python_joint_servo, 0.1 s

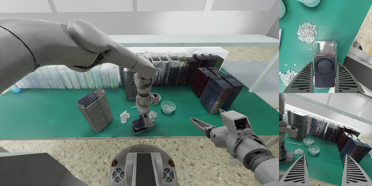R joints -156 6 6 -166 -20 -25 16, 107 -271 292, 92 -3 -40, 10 -95 30, 119. L joints -9 -3 132 -61 -99 55 -15, 246 2 66, 0 0 -100, -91 -42 0, 73. Base. Camera -225 26 688, 78 0 -63, 0 -100 0
right.servo_j([-2.715, 0.110, 0.101, -2.903, -0.345, -0.430, 0.275])
right.gripper.move(0.119)
left.servo_j([-0.150, -0.055, 2.296, -1.063, -1.719, 0.953, -0.255])
left.gripper.move(0.073)
base.move(0.000, 0.000, 0.000)

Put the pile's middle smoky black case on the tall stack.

left.servo_j([-0.161, -0.013, 2.255, -1.108, -1.723, 0.987, -0.213])
left.gripper.move(0.068)
